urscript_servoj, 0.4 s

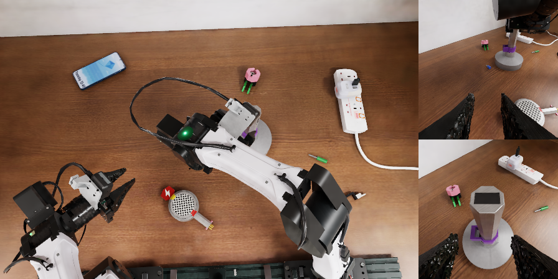R joints 50 117 97 -79 54 102, 342 -60 172, 57 -59 -58, -73 -68 -2, 57. L joints 36 56 27 -38 73 66, 226 213 176, 65 -71 -27, -74 -68 0, 33. Camera 33 24 906, 35 0 -94, -4 -100 -1
servoj([0.8649, 2.0364, 1.6848, -1.3839, 0.9509, 1.7816]) # right
rq_move(101) # right
servoj([0.6269, 0.9841, 0.4658, -0.6624, 1.2811, 1.1604]) # left
rq_move(166) # left

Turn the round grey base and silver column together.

servoj([0.8080, 2.0031, 1.5869, -1.2828, 0.9602, 1.7003]) # right
rq_move(103) # right
rq_move(164) # left
